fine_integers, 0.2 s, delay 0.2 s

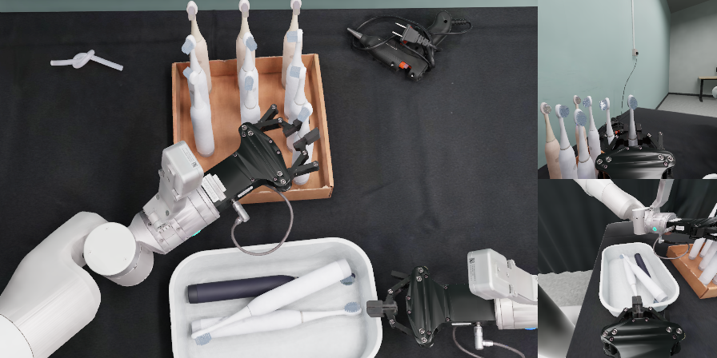R 368 -120 76, 3 96 -29, 100 -4 -1, 0. L 560 -39 155, 53 -83 15, -84 -54 -2, 14. Camera 171 7 978, 37 0 -93, -1 -100 0
36838,-12026,7593,-14608,-13938,-10676,0,56049,-3854,15519,14726,-8189,17229,1352

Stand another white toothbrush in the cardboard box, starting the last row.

36837,-12025,7594,-14606,-13931,-10671,0,56020,-3835,14406,14734,-8188,17213,0
